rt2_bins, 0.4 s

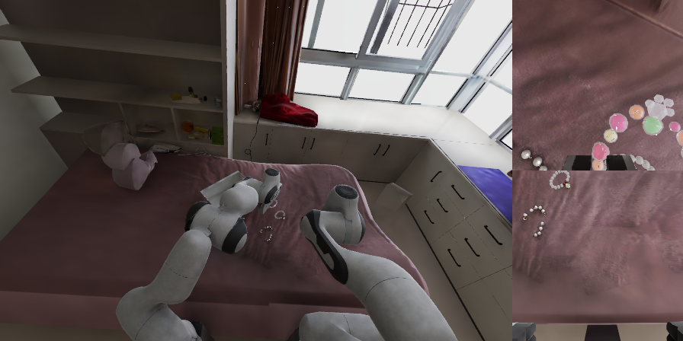R 337 -280 356, 4 2 -100, -1 -100 -2, 78. L 637 -79 112, 0 -1 -100, 86 -51 0, 9. Camera -111 -7 1148, 71 1 -71, 4 -100 3

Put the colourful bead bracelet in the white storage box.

0 128 128 128 128 128 128 1 149 167 140 127 128 118 233
